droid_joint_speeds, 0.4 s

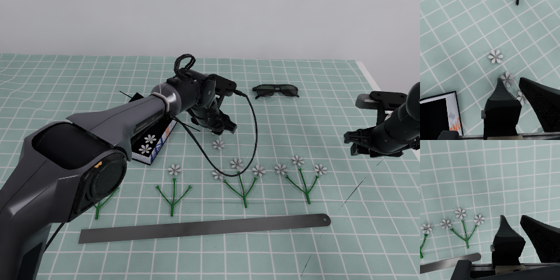R joints -6 98 -63 0 41 0, 372 -341 82, 31 -8 -95, -12 -99 4, 36. L joints -36 133 -112 0 45 1, 483 0 32, 36 -24 -90, -54 -84 1, 36. Camera 26 34 542, 63 -3 -78, -1 -100 4

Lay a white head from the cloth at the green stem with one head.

[0.00, 0.00, 0.00, 0.00, 0.00, 0.00, 0.64, -0.01, 0.09, -0.04, 0.03, -0.04, -0.03, 0.64]
